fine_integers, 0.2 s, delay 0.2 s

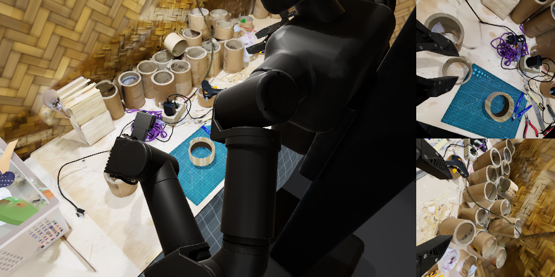R 373 -326 205, 77 23 -60, 29 -96 0, 108. L 281 313 126, 29 -35 -89, -88 -46 -11, 46. Camera -167 540 865, 41 -47 -79, -75 -66 0
37283,-32587,20519,-26660,-3881,-13395,10800,28121,31291,12591,24773,-15435,6650,4594

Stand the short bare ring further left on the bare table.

37283,-32586,20519,-26660,-3881,-13395,10800,24131,30160,8677,22602,-19013,3240,4571
